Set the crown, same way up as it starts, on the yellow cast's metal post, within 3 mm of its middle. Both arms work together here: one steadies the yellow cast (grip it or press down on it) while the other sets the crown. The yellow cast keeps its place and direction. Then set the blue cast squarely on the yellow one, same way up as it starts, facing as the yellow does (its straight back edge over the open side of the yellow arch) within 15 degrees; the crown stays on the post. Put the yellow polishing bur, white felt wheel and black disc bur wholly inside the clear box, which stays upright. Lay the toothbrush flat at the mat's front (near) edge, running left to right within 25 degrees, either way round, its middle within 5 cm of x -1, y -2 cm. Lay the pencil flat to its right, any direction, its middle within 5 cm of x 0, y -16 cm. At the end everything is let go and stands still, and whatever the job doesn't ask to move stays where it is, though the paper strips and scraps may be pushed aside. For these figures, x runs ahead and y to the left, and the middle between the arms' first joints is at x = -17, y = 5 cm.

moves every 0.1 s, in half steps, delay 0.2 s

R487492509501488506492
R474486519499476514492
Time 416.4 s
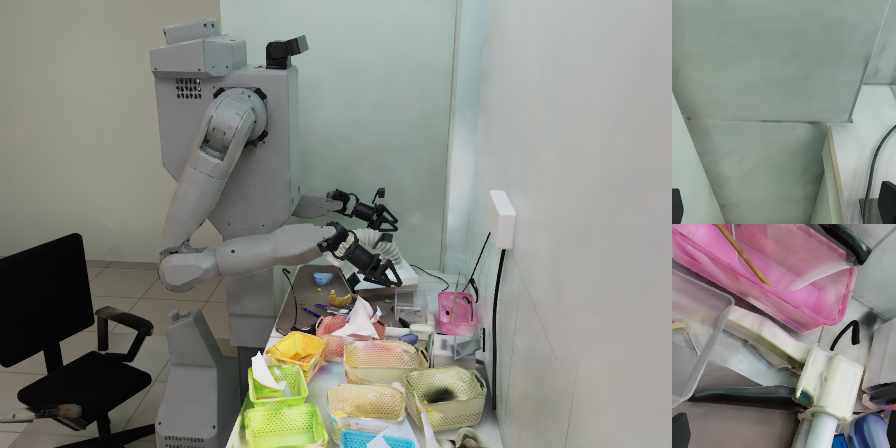C520 R541686640579561491522459412089e392677649 L553688764593536490490498401089e394674773

R466476519496470517485
R465476513494468517491e499482424
R464480518498468516485e502484438
R467478515497472514491
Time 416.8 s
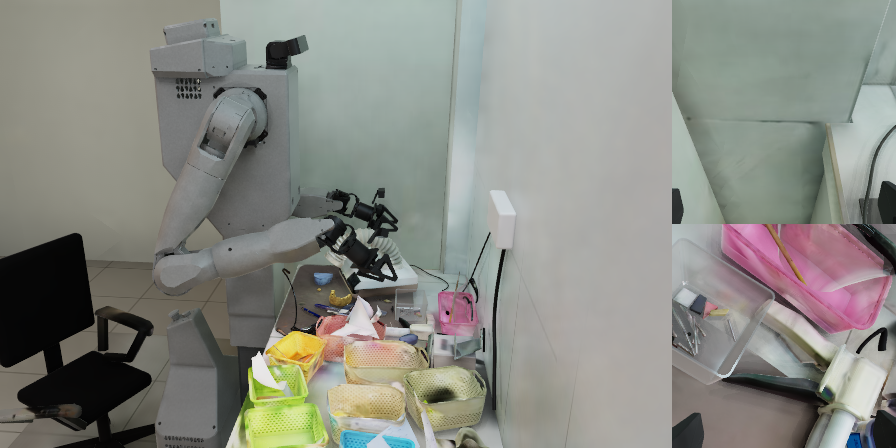C520 R536683644573568505541463416074e392675637 L553688764593536490490498401089e394674773

R466480521498468516485
R467478515496468517491e521480426
R469478515496468517485e525484443
R475474516497470514491
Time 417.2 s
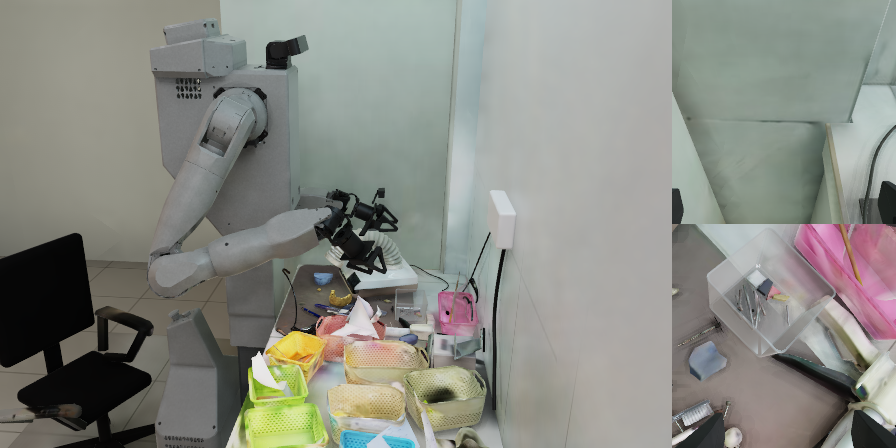C520 R528680649561577520563470428054e393671623 L553688764593536490490498401089e394674773

R474474519497470514485
R473476515495468515491
R472476517496468517486e538486454
R470478519498468516491e540488460
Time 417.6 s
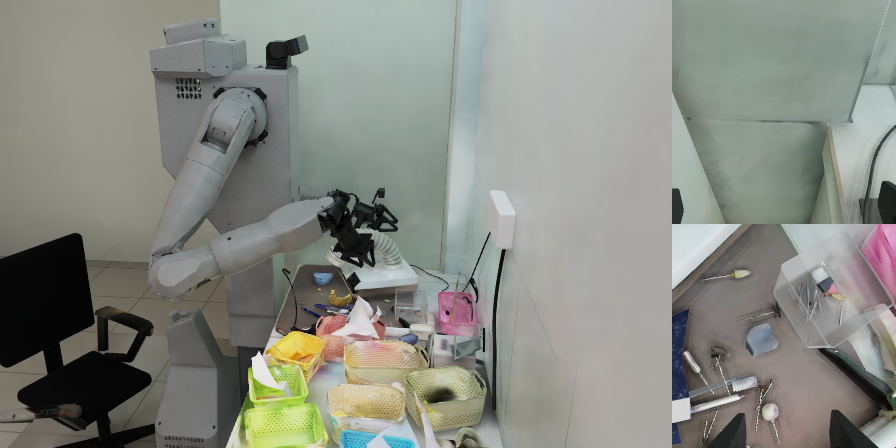C520 R521676653545583532580478443035e398667611 L553688764593536490490498401089e394674773

R476474520499470512491
R472478521499470514500
R487484507495482509500
R491486507497486506500e531468451
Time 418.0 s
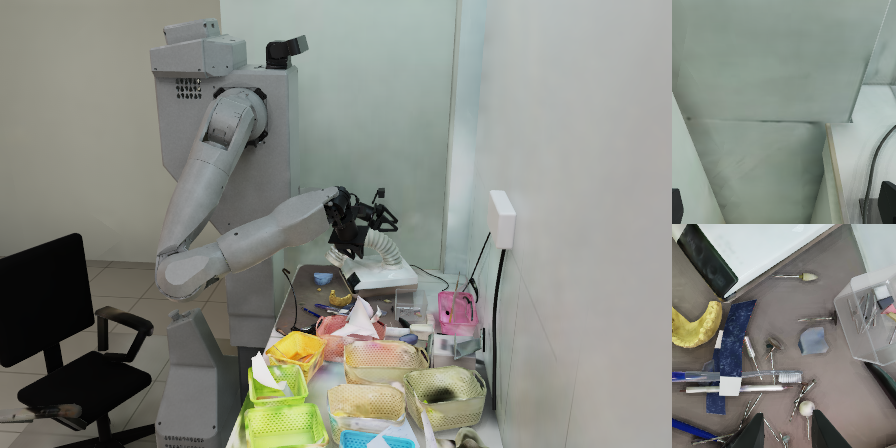C520 R514672658526588540592489463021e405664602 L553688764593536490490498401089e394674773

R483488510499484508500e529464447
R483488508499484508500
R490490503496488504500
R496492504498492502500e522468462
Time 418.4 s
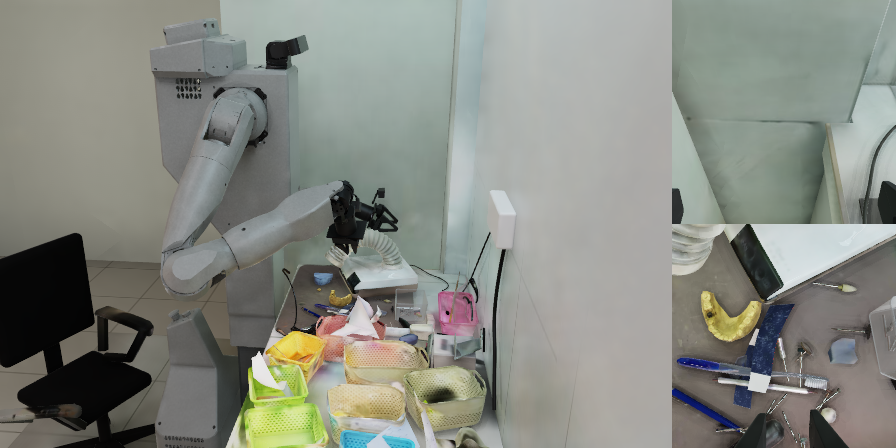C520 R510670660515589542597495475020e410658593 L553688764593536490490498401089e394674773

R491494509500490504500e522462456
R490494499496490504500
R494490499496490504500
R494492503498492504500
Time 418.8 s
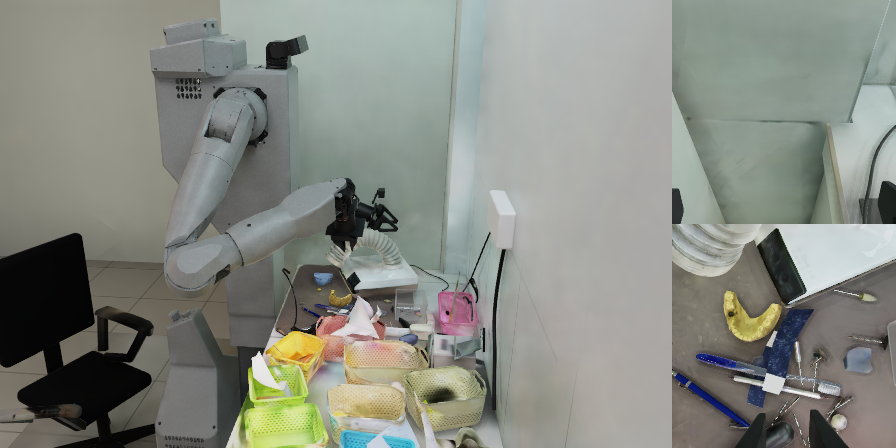C520 R508669662509590543598498483020e414653587 L553688764593536490490498401089e394674773

R494496505e516474474
Re510476477
R499500494
R502500496
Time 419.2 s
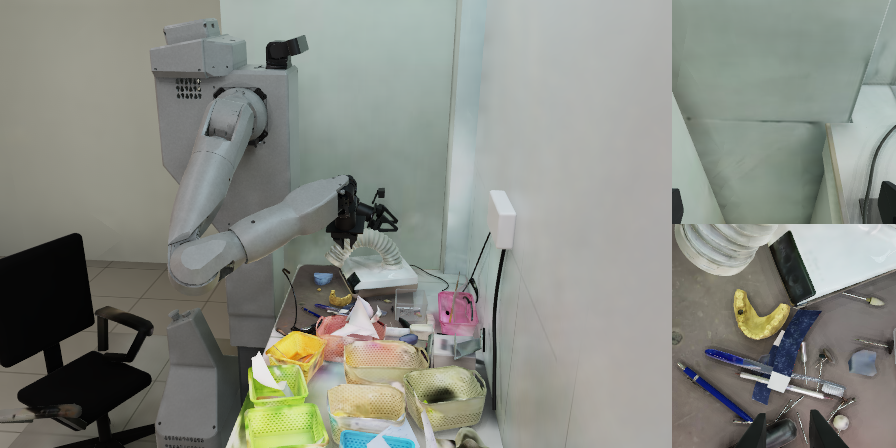C520 R507668663505590544599501487020e417650583 L553688764593536490490498401089e394674773

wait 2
L500498498e500500500
L497494492502506500500e496498502
L492488483504514498500e494496505
L485482473506520495500e491494507
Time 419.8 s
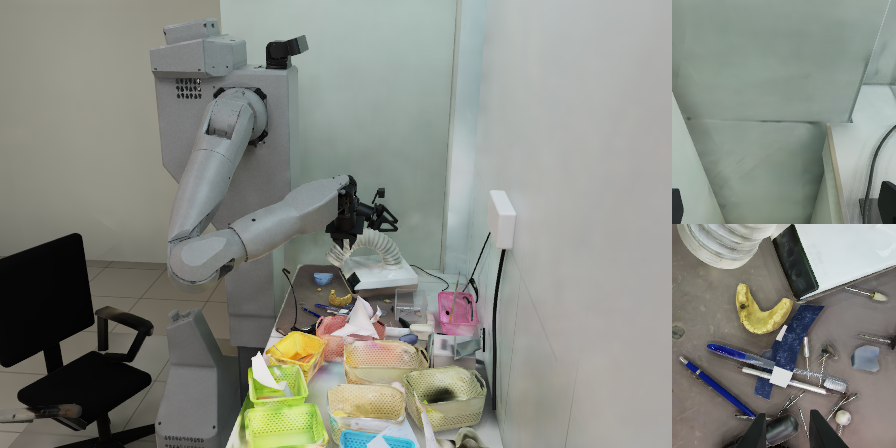C520 R507668662505590543599501487020e417648581 L553687763593536490489498401089e393674773

L477482468508524497500e485492510
L470480463510530499500e483492512
L464478459512534499500e483490512
L458480456514536499500e481490514
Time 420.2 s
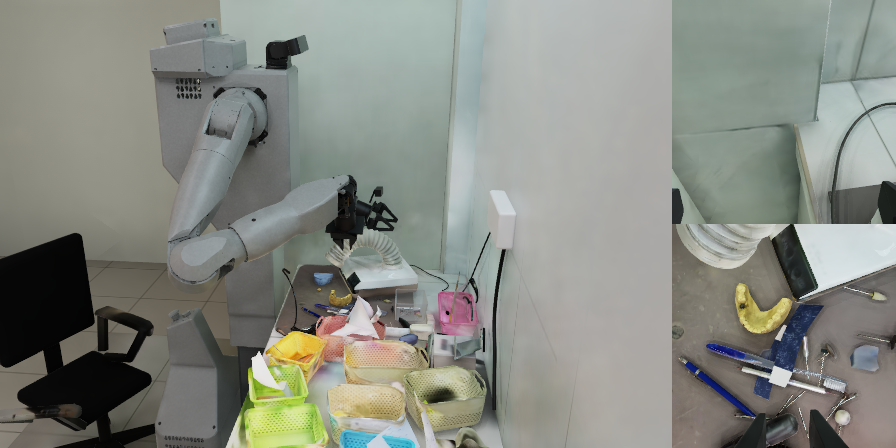C520 R507668662505590543599501487020e417648581 L549684757591535476474503404089e392673774

L447486453514538503500e479488514
L437490454515542505500e477486516
L430492459517544506500e477486516
L422498465519542510500e477486516
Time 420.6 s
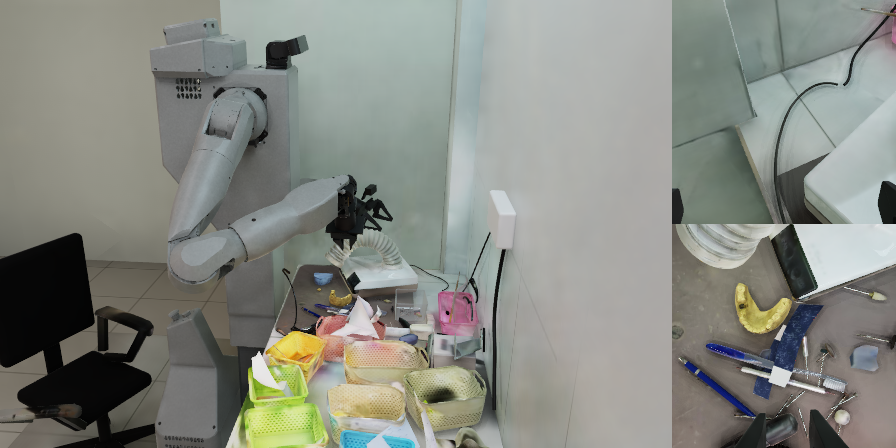C520 R507668662505590543599501487020e417648581 L540681746581539455448511415089e388671776

L417502470519542512500e475484516
L411504477519542514500e475484516
L410508487522538516500e477484516
L411506493520536516500e477484516
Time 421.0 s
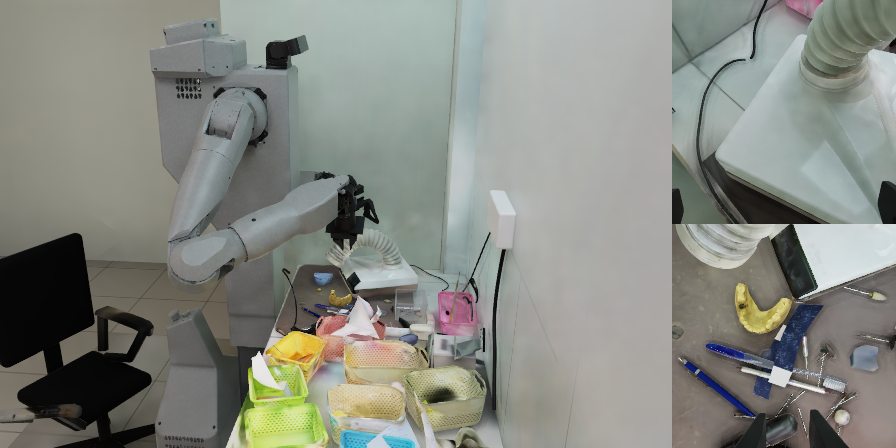C520 R507668662505590543599501487020e417648581 L524681739560551438423515438089e384669779

L411506499520534518500e477484516
L416506506520530518500e481484514
L423504510518526516500e481486514
L429502513516522517500e483486512
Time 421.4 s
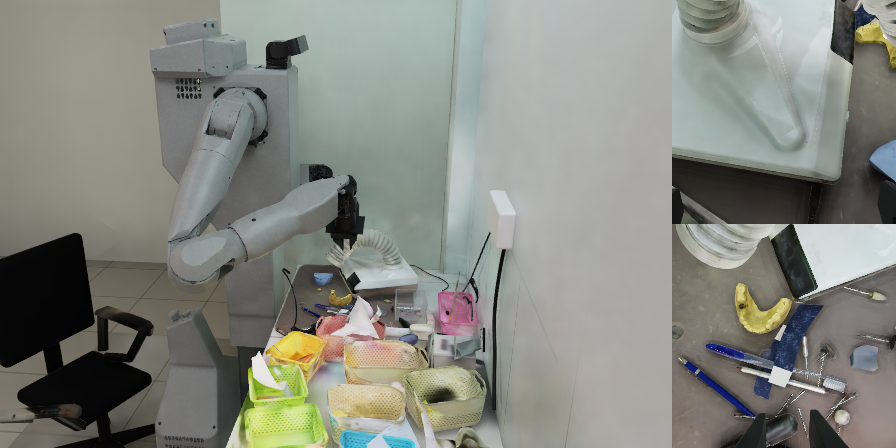C520 R507668662505590543599501487020e417648581 L506682737535567434408511462089e380666782

L439502516513518515500e487488511
L453500513511514513500e491492509
L465500509509510509500e493494507
L480500506505506506500e494496505
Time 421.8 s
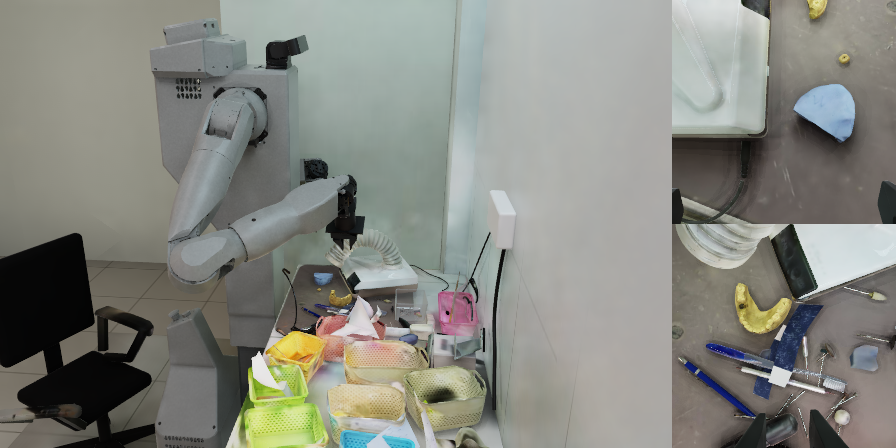C520 R507668662505590543599501487020e417648581 L492683739517576438403503477089e378664784

L490500503e496496502
hold
hold
hold
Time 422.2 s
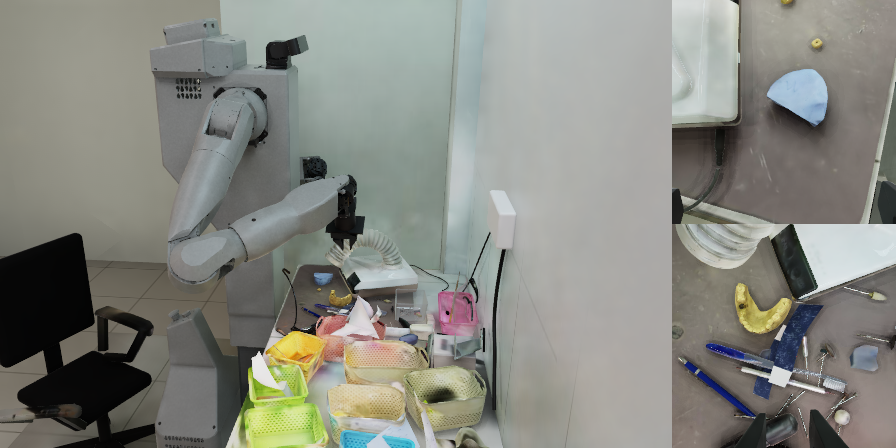C520 R507668662505590543599501487020e417648582 L488683740511578439402500481089e377663784

hold
R488520519506506497500
R475538537512512495500
R457556550516516498500
R449560555518516500500
R455558553518518496500
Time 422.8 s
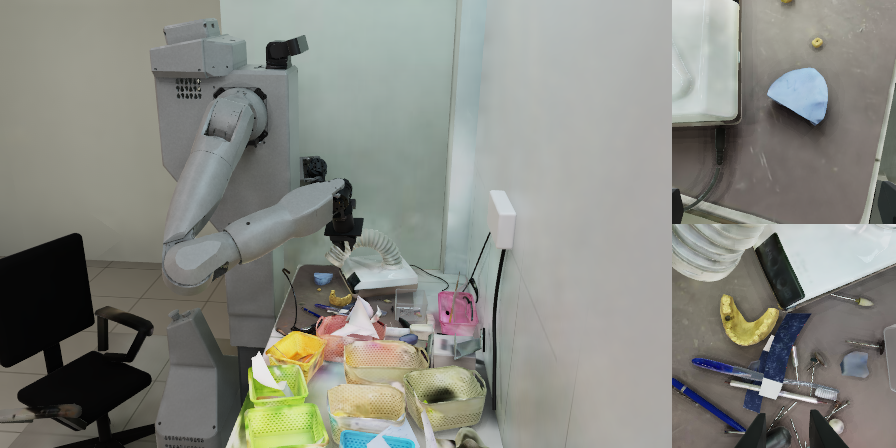C520 R506671665512588545598496481020e411651586 L488683740511579439402500481089e377663784

R465538536512510499500
R467538535514512499500e419524576
R472544539516514494500e406522592
R465556550518520494500e387516614
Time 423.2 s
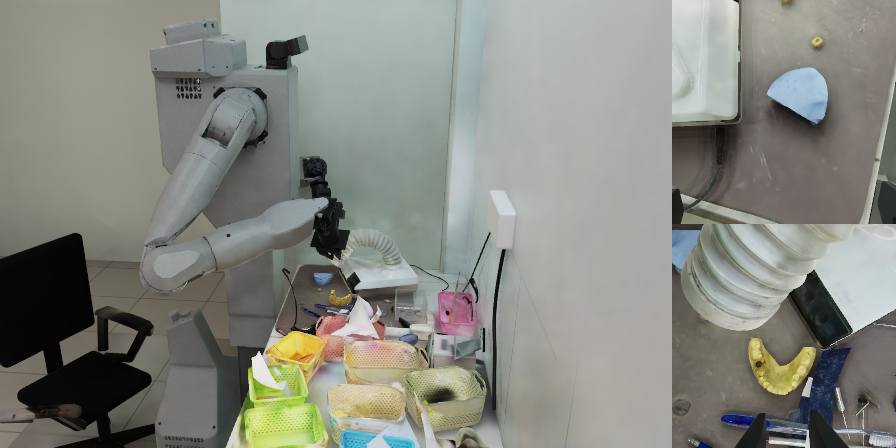C520 R499681674519583552596497471020e393658600 L488683740511579439402500481089e377663784

R457546548516514500500e412506587
R462546540516514500500
R470548539516516494500
R464556544518518496500
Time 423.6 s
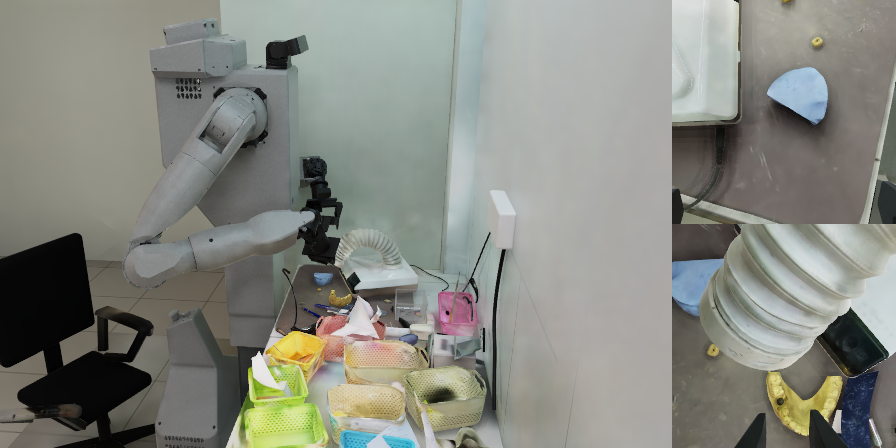C520 R495688681529577557592495461020e377660616 L488683740511579439402500481089e377663784

R462542538514510503500
R467542535514510501500
R477546536516514494500
R472552541518516496500
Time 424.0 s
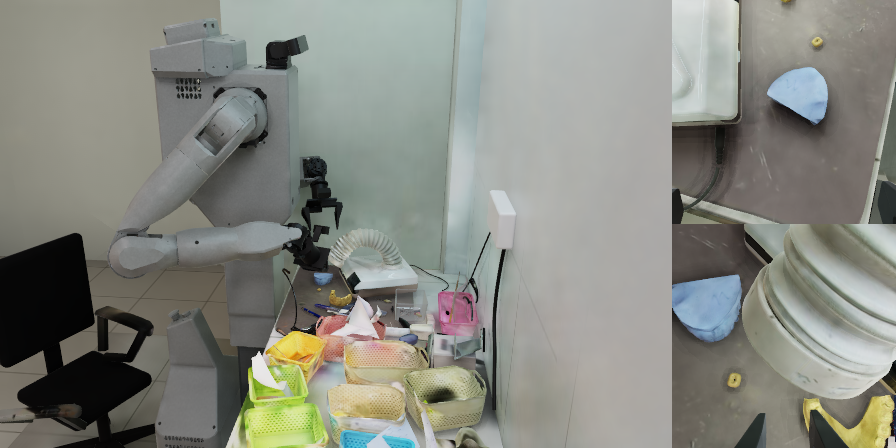C520 R490696688537570561588495452020e364657629 L488683740511579439402500481089e377663784

R467544535514510503500
R478532524512508501500e478486520
R490528519512508497500e487490507
R487530515510506497500
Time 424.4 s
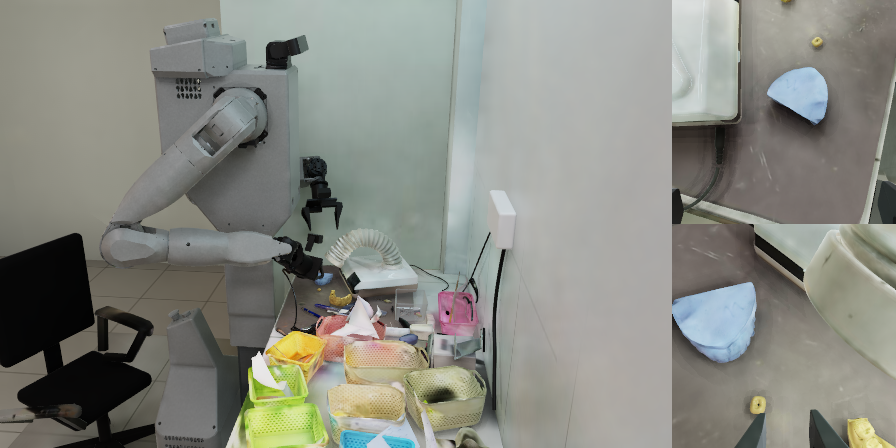C520 R487704694545563563583497444020e357654639 L488683740511579439402500481089e377663784

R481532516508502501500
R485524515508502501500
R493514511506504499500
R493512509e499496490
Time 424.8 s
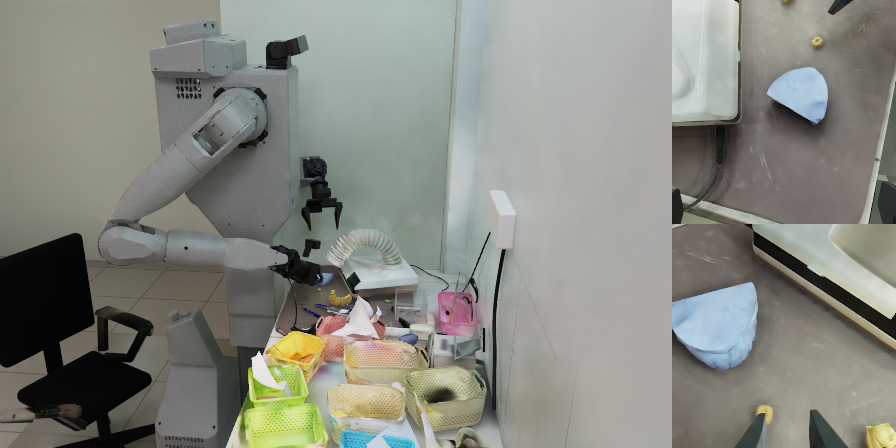C520 R486709696549558565581497441020e355653640 L488683740511579439402500481089e377663784

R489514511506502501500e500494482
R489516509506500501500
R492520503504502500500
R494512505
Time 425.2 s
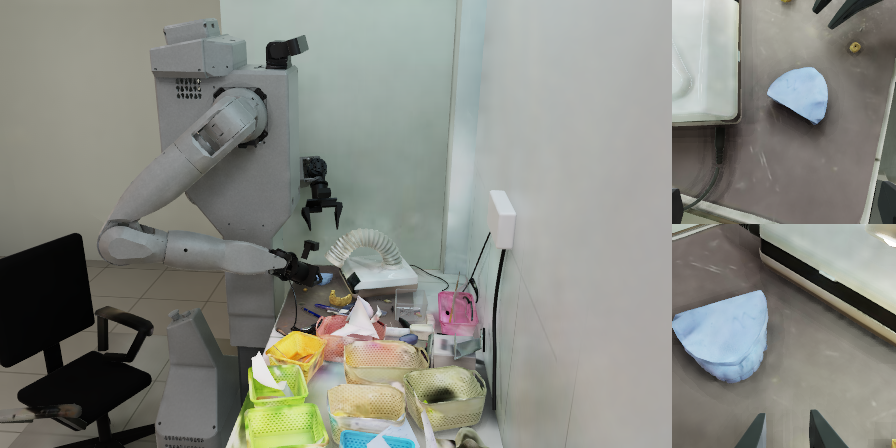C520 R485711699551555566579499439020e355652640 L488683740511579439402500481089e377663784

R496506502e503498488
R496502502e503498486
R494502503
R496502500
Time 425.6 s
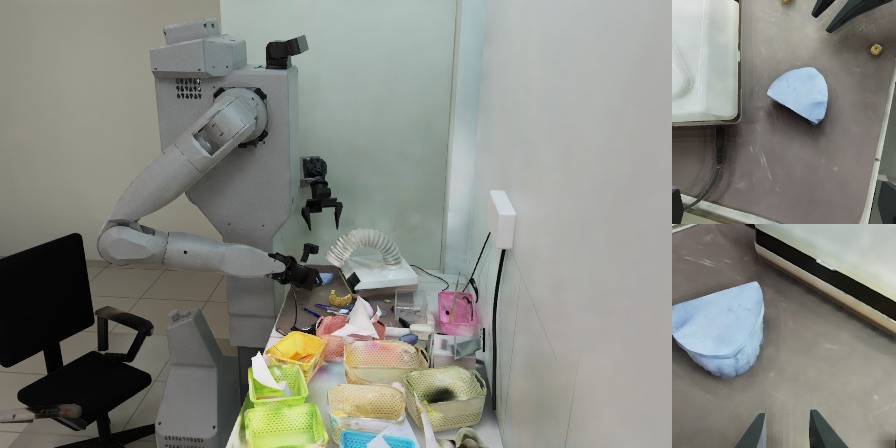C520 R485712699552554566578499438020e355652640 L488683740511579439402500481089e377663784

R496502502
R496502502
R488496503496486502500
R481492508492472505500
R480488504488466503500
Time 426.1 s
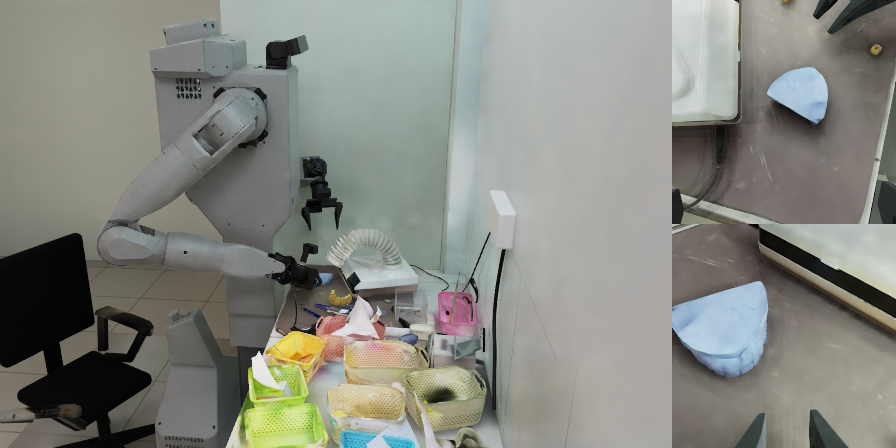C520 R484712699551555567580500439020e355652637 L488683740511579439402500481089e377663784

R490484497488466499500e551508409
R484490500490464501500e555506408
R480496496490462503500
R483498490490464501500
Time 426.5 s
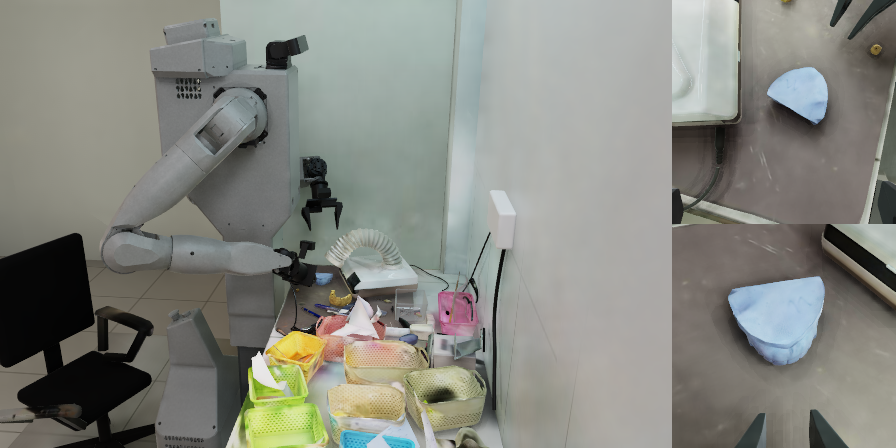C520 R479711701533560573591500458020e362653626 L488683740511579439402500481089e377663784

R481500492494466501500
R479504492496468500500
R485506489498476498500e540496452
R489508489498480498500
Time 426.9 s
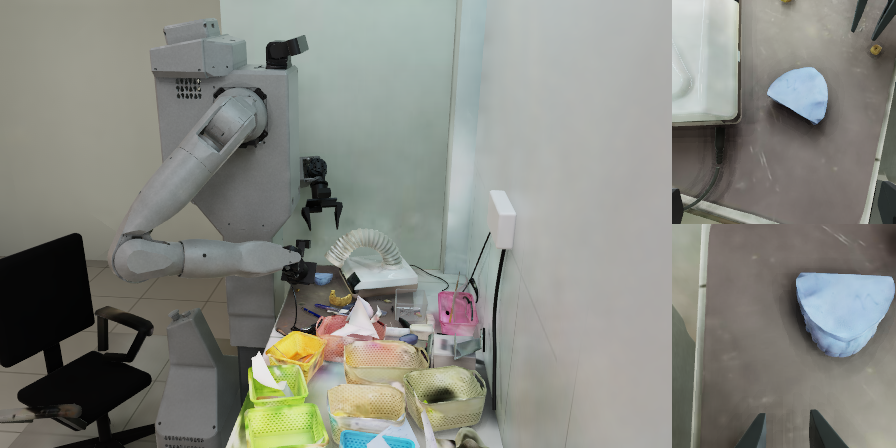C520 R474711701513564576598501482020e371654612 L488683740511579439402500481089e377663784

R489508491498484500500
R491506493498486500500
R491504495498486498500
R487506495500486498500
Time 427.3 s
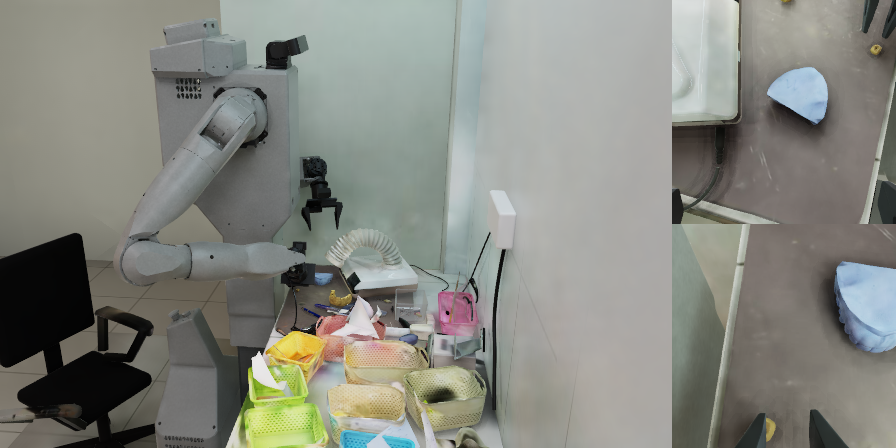C520 R471712699503564576600501495020e377653605 L488683740511579439402500481089e377663784

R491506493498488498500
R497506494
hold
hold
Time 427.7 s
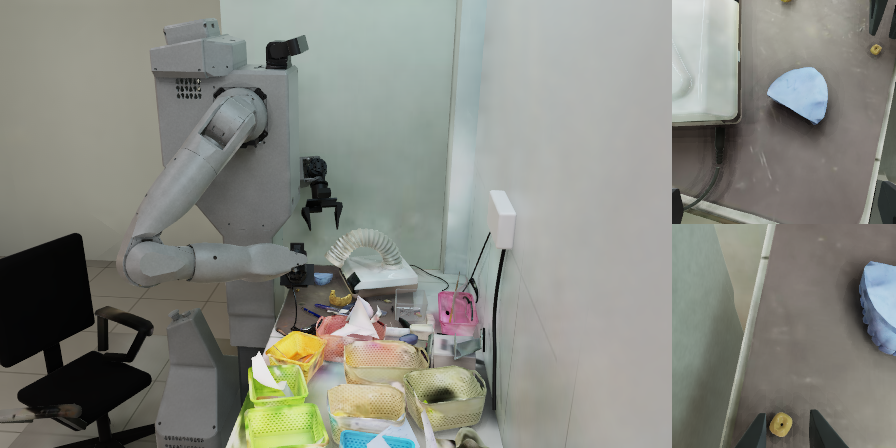C520 R469713699497565576600500504020e379653603 L488683740511579439402500481089e377663784

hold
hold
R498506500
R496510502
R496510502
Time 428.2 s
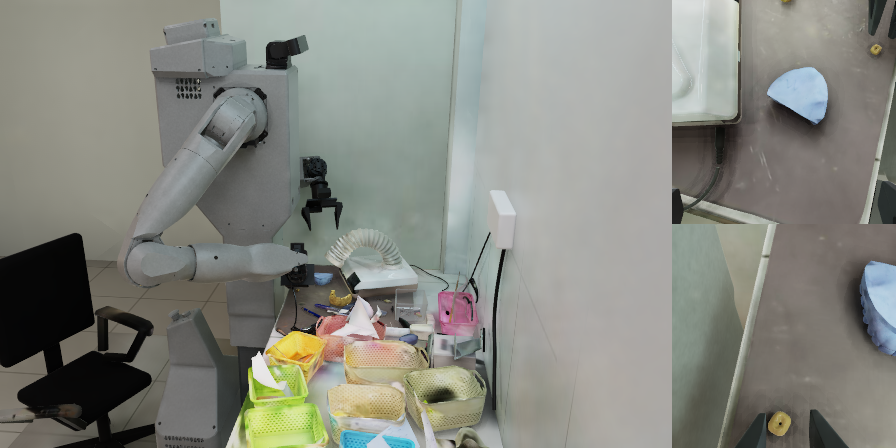C520 R469713699497565576600500504020e380653603 L488683740511579439402500481089e377663784

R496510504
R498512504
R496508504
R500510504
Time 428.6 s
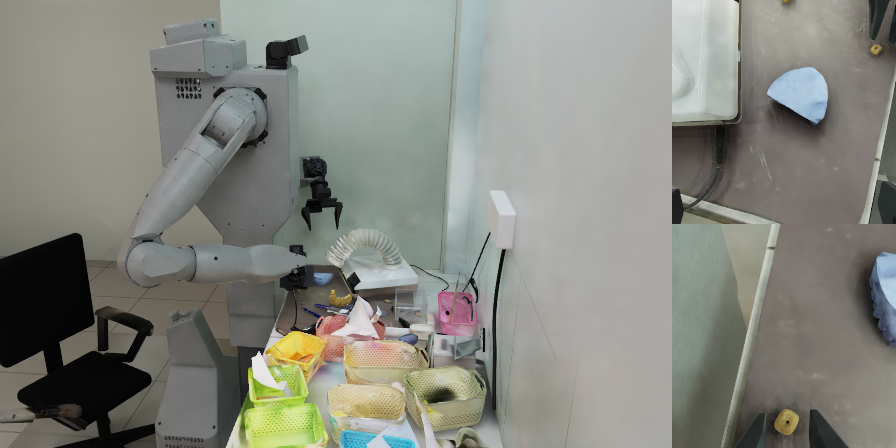C520 R468715699496565576600500505020e380653603 L488683740511579439402500481089e377663784

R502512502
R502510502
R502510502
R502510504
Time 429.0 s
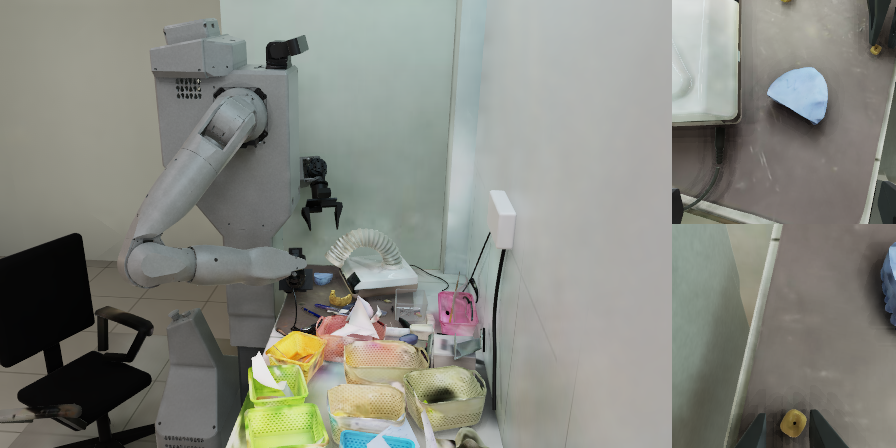C520 R467717699496565576600501505020e380654604 L488683740511579439402500481089e377663784

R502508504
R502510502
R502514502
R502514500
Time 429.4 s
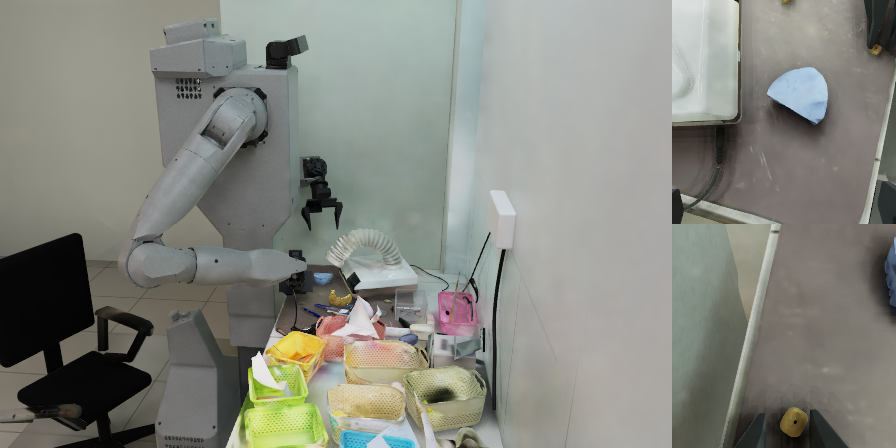C520 R467719699496565576600500505020e380654604 L488683740511579439402500481089e377663784

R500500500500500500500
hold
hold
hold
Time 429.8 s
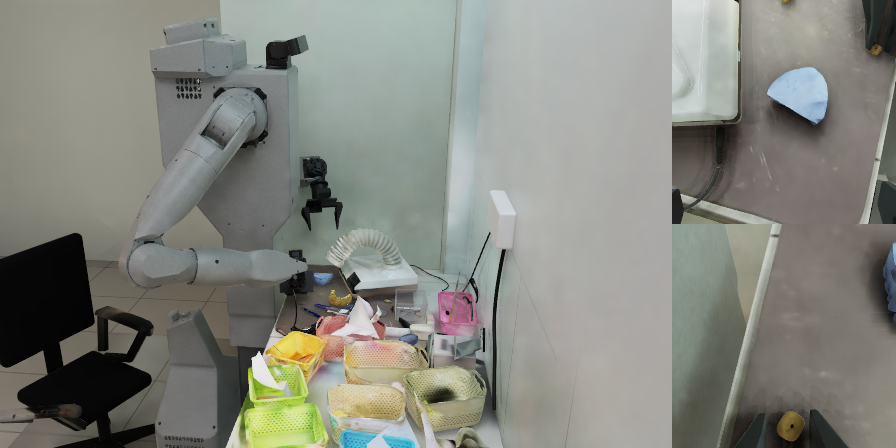C520 R468719699496564577600499506020e380654604 L488683740511579439402500481089e377663784

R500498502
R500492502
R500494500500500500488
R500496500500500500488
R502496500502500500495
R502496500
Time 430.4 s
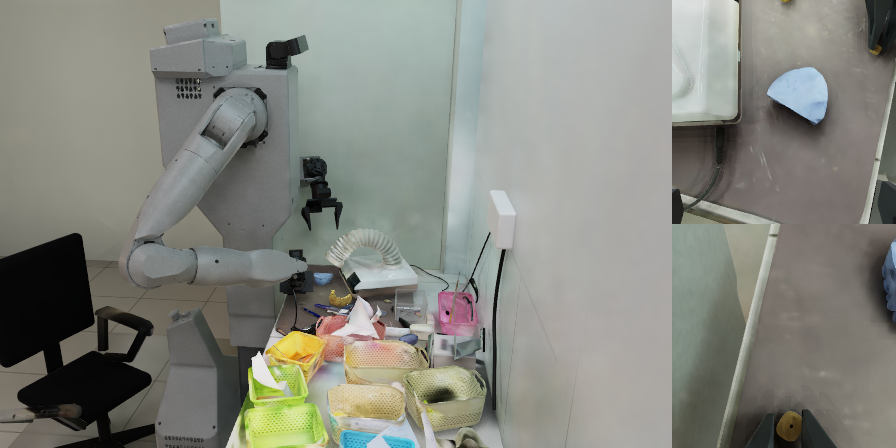C520 R468719699496565576600500506010e380654604 L488683740511579439402500481089e377663784

R500498502
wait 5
R511484489498502500500
R520470476496504500500
R540468462494506499500
R550478453494506499500
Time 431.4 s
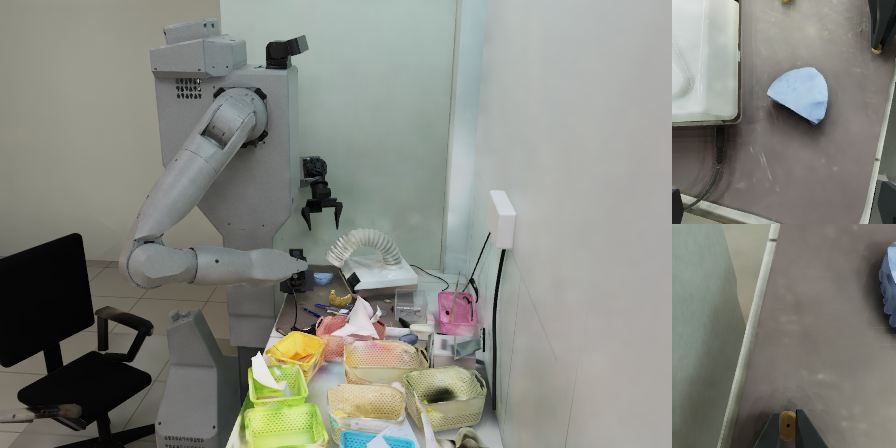C520 R469717699496564576600500505007e380654604 L488683740511579439402500481089e377663784

R546484457496504500500
R554484455494506501500
R556486452494506501500
R552486457494506499500
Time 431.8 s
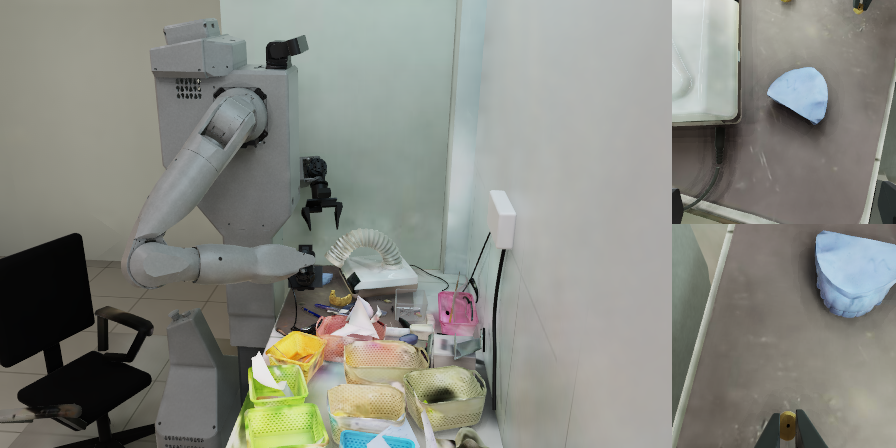C520 R477711691499567575600500501007e383654601 L488683740511579439402500481089e377663784

R550486457494506499500
R542486462496504500500
R539488464496504498500
R533492469
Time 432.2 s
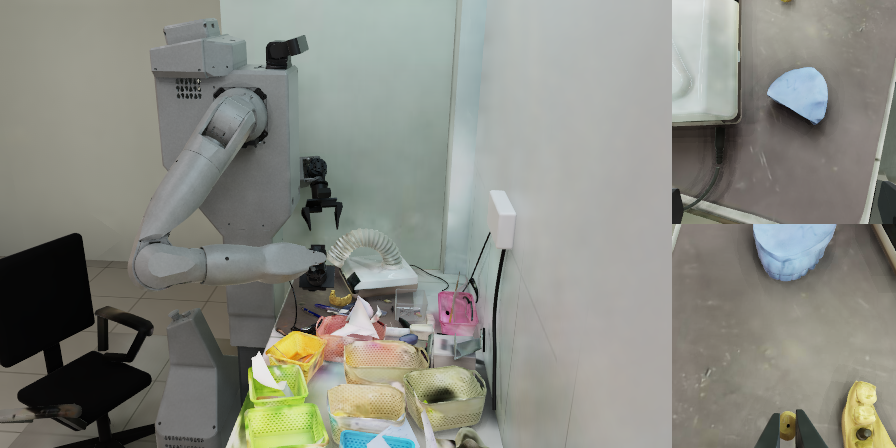C520 R486709683502569572600500497007e388654598 L488683740511579439402500481089e377663784

R528496479496502500500
R525500486
R525500490498504500500
R519500492
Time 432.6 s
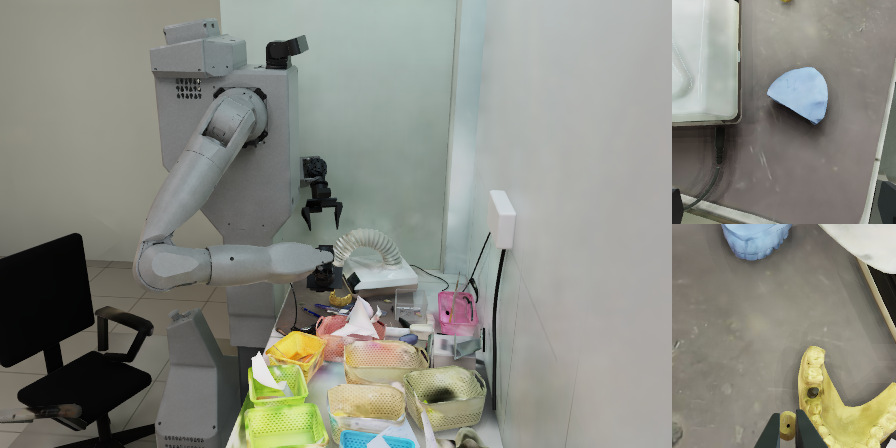C520 R492707678503571571600500495007e392655597 L488683740511579439402500481089e377663784

R510506501
R507508507
R505508512
R501508514
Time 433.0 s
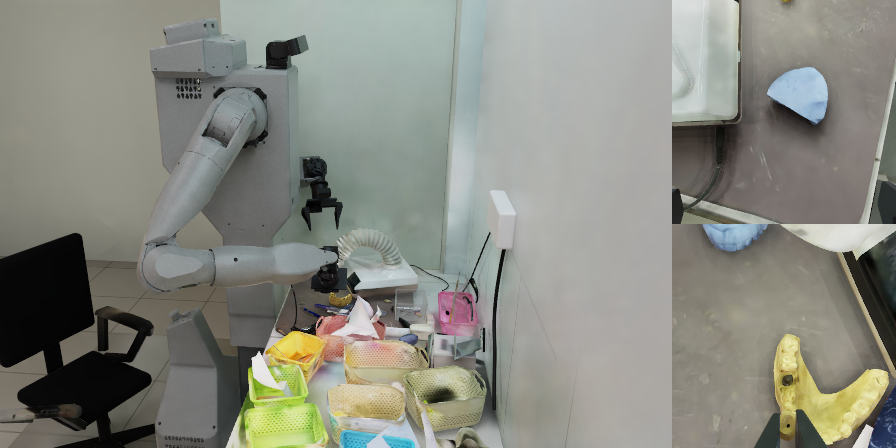C520 R495708677504571570600500494007e394656597 L488683740511579439402500481089e377663784

R503506506
R504504500
R504502498
hold
